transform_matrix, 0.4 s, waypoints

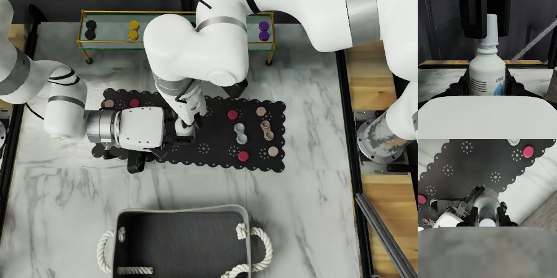R -19 -20 222, -1 0 -100, -76 -65 1, 24. L -20 -29 149, -1 -100 0, -100 1 0, 44. Camera -340 -81 978, 34 1 -94, 1 -100 -1
right matrix: 0.648 -0.761 -0.005 -0.019 -0.761 -0.648 -0.002 -0.020 -0.002 0.005 -1.000 0.222; gripper: 0.024
left matrix: 0.003 -1.000 -0.011 -0.020 0.001 0.011 -1.000 -0.029 1.000 0.003 0.001 0.149; gripper: 0.044

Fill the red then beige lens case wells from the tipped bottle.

right matrix: 0.994 -0.113 -0.004 -0.019 -0.114 -0.994 -0.003 -0.020 -0.003 0.003 -1.000 0.225; gripper: 0.012
left matrix: 0.004 -1.000 -0.011 -0.020 -0.002 0.011 -1.000 -0.028 1.000 0.004 -0.002 0.148; gripper: 0.033
